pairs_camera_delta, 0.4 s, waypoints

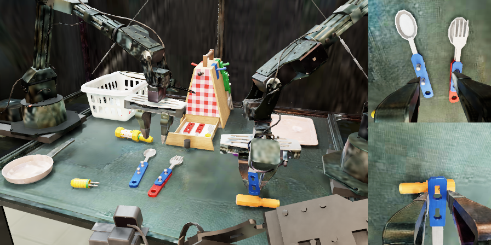R 144 123 630, -3 94 34, -99 -7 13, 22. L -74 35 776, 0 89 45, 95 14 -29, 37. Camera 432, 0 -92 -40

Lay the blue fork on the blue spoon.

R: position x=+0 y=+0 z=+0 rotation rx=+0.0 ry=+0.0 rz=-0.1 grip=-22 | L: position x=+25 y=+37 z=-45 rotation rx=-3.3 ry=-0.3 rz=+0.5 grip=+1
